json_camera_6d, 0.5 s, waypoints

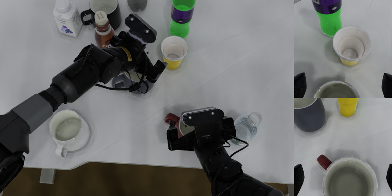R 111 56 798, -15 -44 89, 98 -19 7, 99. L 5 -109 845, 47 -19 86, 73 64 -25, 89. Camera 891, 0 -36 -93
{"right": {"position": [0.111, 0.056, 0.798], "rotation": [-0.141, -0.879, -0.456, 0.979, -0.193, 0.069], "gripper": 0.099}, "left": {"position": [0.005, -0.109, 0.845], "rotation": [0.503, -0.745, -0.437, 0.728, 0.638, -0.250], "gripper": 0.089}}

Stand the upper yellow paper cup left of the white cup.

{"right": {"position": [0.111, 0.055, 0.798], "rotation": [-0.141, -0.879, -0.456, 0.979, -0.193, 0.069], "gripper": 0.100}, "left": {"position": [0.056, -0.139, 0.870], "rotation": [0.500, -0.703, -0.506, 0.690, 0.676, -0.257], "gripper": 0.088}}
